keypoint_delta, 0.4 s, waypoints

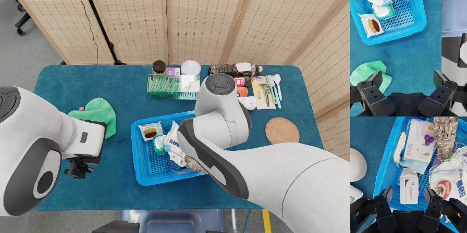R 110 716 237, 1 100 0, -85 1 -52, 56. L -231 558 106, 2 100 0, -8 0 -100, 85. Camera 875, 1 93 37, 100 -1 0

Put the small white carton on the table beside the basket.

R493567515502501499494499494
